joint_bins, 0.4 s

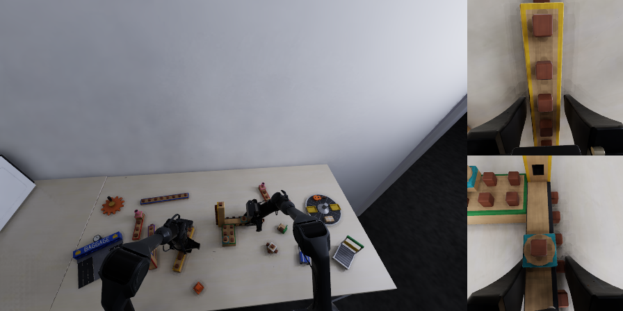R joints 9 133 -87 48 55 -112, 416 -99 18, -2 61 -79, 100 3 0, 43. L joints -19 108 -53 -2 41 -5, 283 200 20, 0 -1 -100, -21 -98 1, 48. Camera -40 7 971, 69 -4 -72, -3 -100 2

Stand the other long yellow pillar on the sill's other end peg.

128 128 128 128 128 128 76 128 128 129 129 127 127 123
